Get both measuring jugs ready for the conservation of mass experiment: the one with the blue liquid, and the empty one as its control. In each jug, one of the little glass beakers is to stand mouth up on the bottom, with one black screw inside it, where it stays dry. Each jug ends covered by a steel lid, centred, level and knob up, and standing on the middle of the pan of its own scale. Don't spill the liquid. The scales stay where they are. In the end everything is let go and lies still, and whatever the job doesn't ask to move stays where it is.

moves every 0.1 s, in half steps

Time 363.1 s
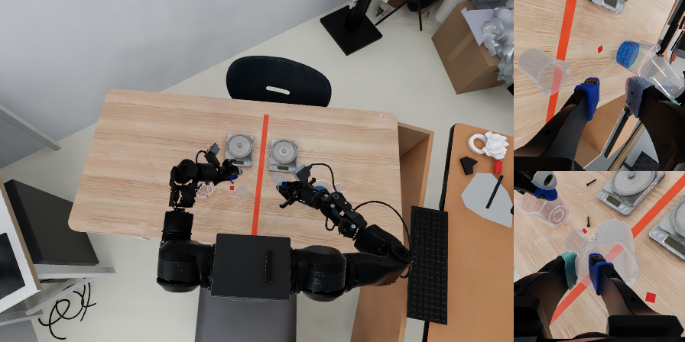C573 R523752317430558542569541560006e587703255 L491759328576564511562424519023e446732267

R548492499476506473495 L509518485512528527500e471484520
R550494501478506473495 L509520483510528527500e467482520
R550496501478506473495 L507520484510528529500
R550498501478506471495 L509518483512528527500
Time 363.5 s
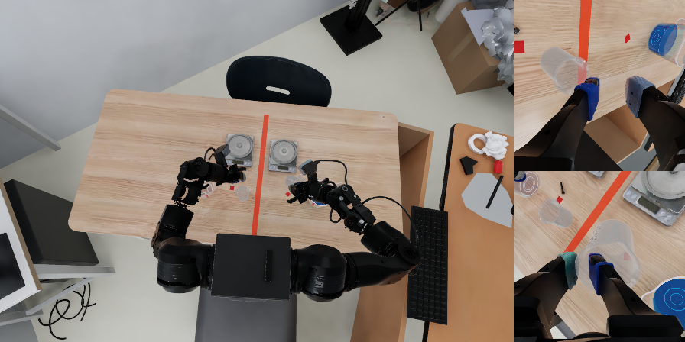C573 R534753316446578532580535549006e589699256 L493763324563577502577436500023e442729271

R550498501478506473495 L509516485512528527500
R548500501476508473495 L509518485510528527500e484482527
R552504501476510473495e493514512 L509518483510528527500e482478529
R552508503476508473495e489520515 L505520484512528527500
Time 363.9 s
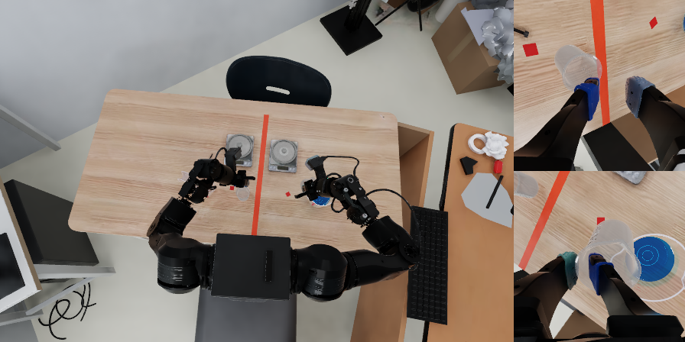C573 R545753315464592519588526540006e588699258 L494767321548588497586453480023e441727276

R546510501476508475495 L507520486512528527500
R546514497474508474495 L509518485510528525500
R542512501481508477495 L513514485507524522500
R528510500485506485495 L509510487505518516500e497484524
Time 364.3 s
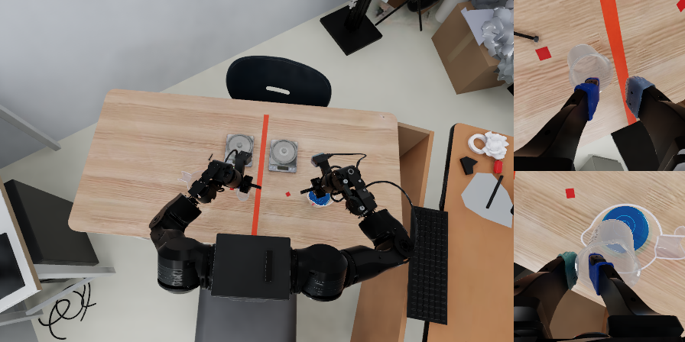C573 R553756315481598505593517532006e586701262 L496771319532595497588469463023e442725280

R524510501487504487495 L507510488505516516500e496482526
R520510501489502487495 L502512492507516518500
R520508499489502489495 L504510492507516516500
R514506499491502491495 L505508492505512512500
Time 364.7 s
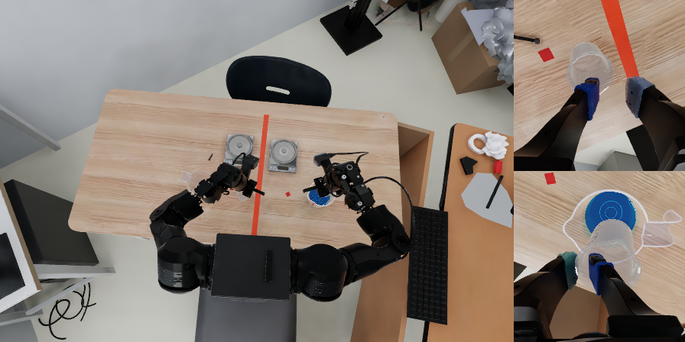C573 R558758314489599498595511529006e585702265 L497773318522598499586480453023e442723283

R508504502496502494495 L505508492503512512500
L505510490503514512500e505488520
L507512490505514514500e507486524
L502512494505512514500
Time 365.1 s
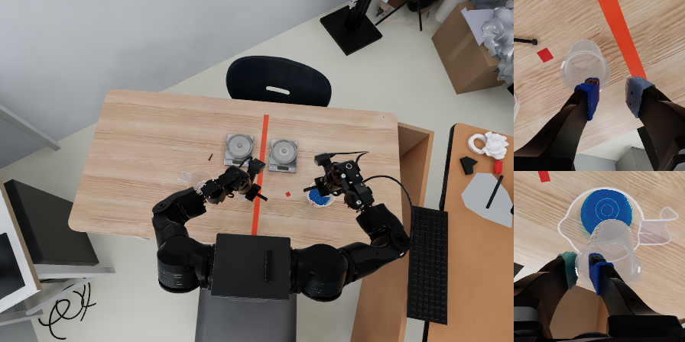C573 R558758314491600497595510528006e585702266 L498775316513599500582489445023e444721286

Re502490504 L502508496502506508500
Re504490504
hold
hold
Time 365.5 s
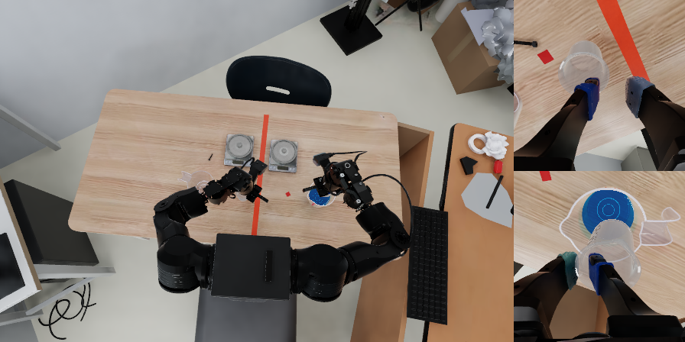C573 R558759314491600496595510529006e585701266 L498775315512599501582491443023e444721287

hold
hold
hold
hold
hold
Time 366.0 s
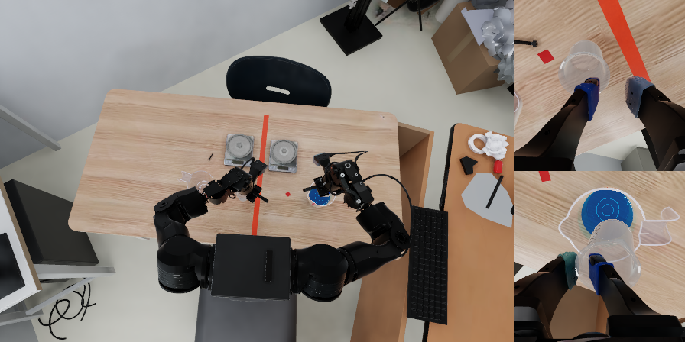C573 R558758314491600496595510529006e585701266 L498775315511599501582491443023e444721287

R498516500 L496510498
R498534500 L492522496
R496556500 L490530497
R492568496 L492534493
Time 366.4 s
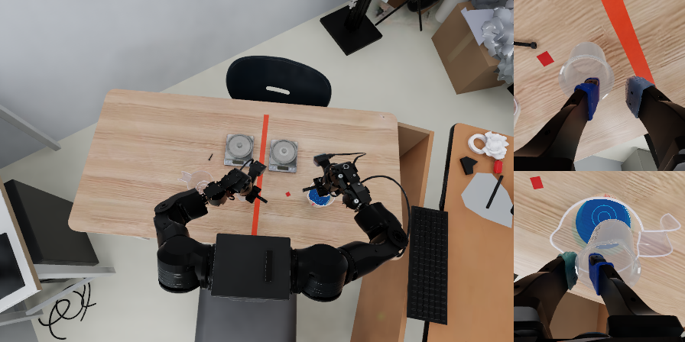C573 R558765316491600498596509528006e584703267 L497779315511599501582491444023e444722286

R494548494 L494522496
R498540494 L498516496
R498542498 L502514498
R496544494 L500516496
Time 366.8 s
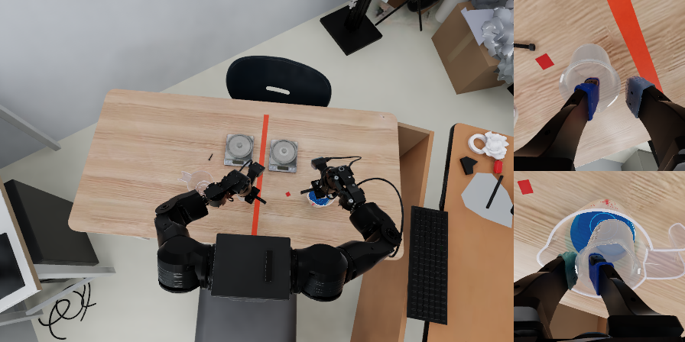C573 R558773316491600497596509527006e582706268 L497782315511599501582492444023e445723285

R496532494 L500512496
R498524496 L500508496498500500478
R498524496 L502504496500502500478
R496524494 L502502498500502498491
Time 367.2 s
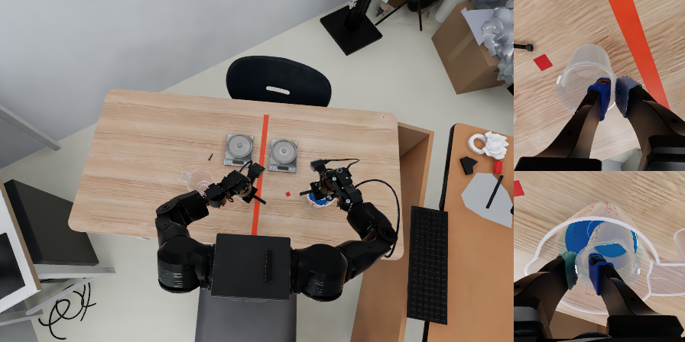C573 R558778316491600497596509527006e580708268 L496783315511599501582492444005e445723285

R496520494
R496514496
R496514496
R496516496
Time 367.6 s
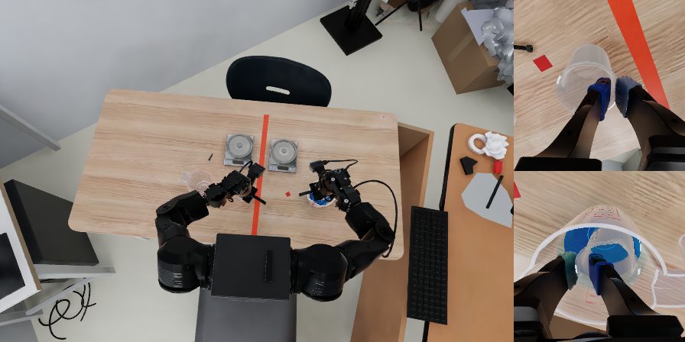C573 R558780316491600497596509527006e580709269 L497783315511599501582492443005e445723285

R498518494
R498514494
R496508496498498500514
R496504496498498500509
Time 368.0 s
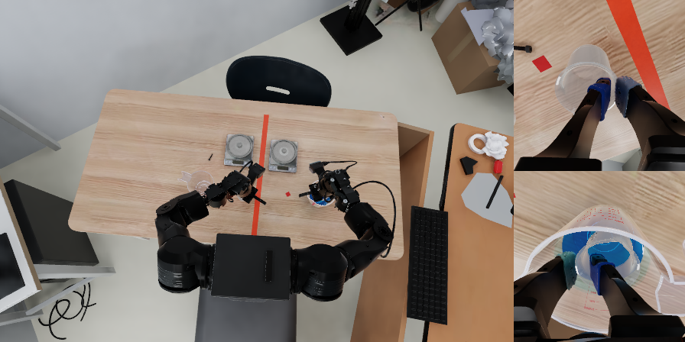C573 R558782315491600497596509527012e579710269 L497783315511599501582491443005e445723285

R496502496500498500506
R496502498
R496502496
R496502496
R498502498
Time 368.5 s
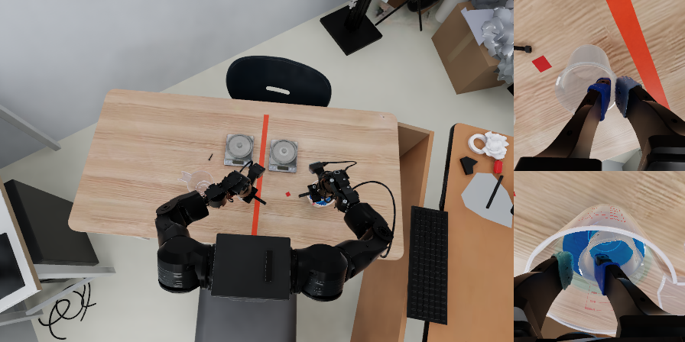C573 R558782315491600497596509528015e579710269 L497783315511599501582491443005e445723285

hold
hold
hold
R498480498 L498480498
R500458498 L498460498
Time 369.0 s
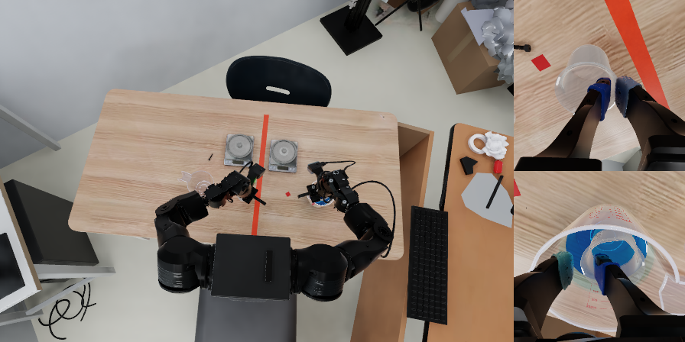C573 R557781314491600496595510529015e580709269 L497782314511599500581491443005e444723285

R502428500 L486428505
R506408504 L479404513
R485424513510498503500 L467408518
R465450516514494507500 L465424514
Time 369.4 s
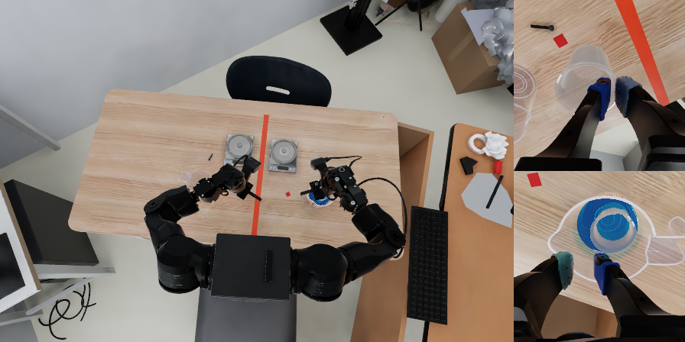C573 R556767314491600498595509530015e584704267 L492767315512599500581490443005e438717287

R455466513512492507500 L459432511e457448517
R471476510508496505500 L475452510e467452520
R461494514514494507515 L459472513
R443508520519492509515 L440484510
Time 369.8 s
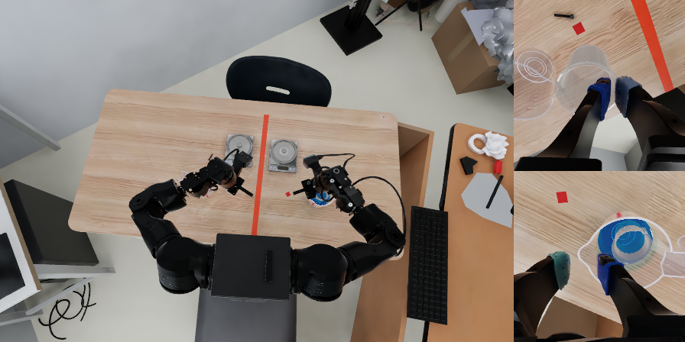C573 R548764317486599507593511535024e583705267 L484759317512599500581490442005e431710288

R427516515519488511509 L421482515
R452512507512492507500 L451484513e465462492
R454514505512494505500 L455492511e469464492
R443518514516492507500 L441498514
